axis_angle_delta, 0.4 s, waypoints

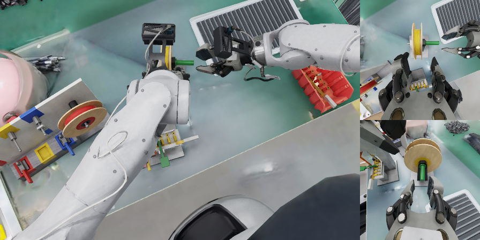R 471 -261 141, 57 73 -38, 78 -62 -1, 34. L 480 -165 197, 45 -37 -81, -64 -77 0, 51. Camera 224 2 891, 20 -16 -97, -62 -78 0

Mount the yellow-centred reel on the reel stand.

right position: -1.0 -1.7 0.8; rotation: -0.30 -0.29 -0.91 0.5; gripper: 3.4
left position: -0.5 1.3 2.2; rotation: -0.09 -0.70 0.70 0.8; gripper: 5.2
